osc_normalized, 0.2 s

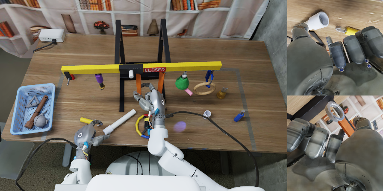R 499 31 190, 59 71 -39, -77 64 0, 30, tips -55 -141 236, -54 -179 235, -27 -142 137, -6 -144 132, 16 -145 128. L 355 194 51, 39 -44 -81, 76 65 1, 53, tips -54 138 229, -53 202 229, -21 153 128, -1 156 123, 20 157 118. Camera 0 -1 1015, 50 1 -87, 2 -100 0

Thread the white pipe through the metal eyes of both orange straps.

[0.009, 0.013, -0.003, 0.000, 0.000, 0.000, 0.34, 0.000, 0.000, 0.000, 0.000, 0.000, 0.000, 0.000, 0.000, 0.000, 0.000, 0.000, 0.000, 0.000, 0.000, 0.000, -0.003, 0.016, -0.002, 0.000, 0.000, 0.000, -0.18, 0.000, 0.000, 0.000, 0.000, 0.000, 0.000, 0.000, 0.000, 0.000, 0.000, 0.000, 0.000, 0.000, 0.000, 0.000]
